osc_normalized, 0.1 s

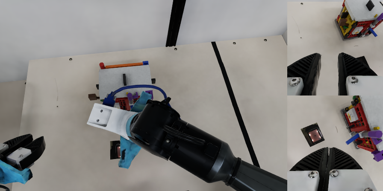R 261 -1 180, 28 20 -94, 89 -41 18, 0. L 253 231 199, 65 -44 -63, -36 -90 26, 23. Camera 119 -21 686, 41 -5 -91, -13 -99 0

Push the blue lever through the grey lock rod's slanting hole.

[0.021, -0.003, -0.031, -0.072, -0.043, 0.076, 1.00, 0.000, 0.000, 0.000, 0.000, 0.000, 0.000, 0.52]
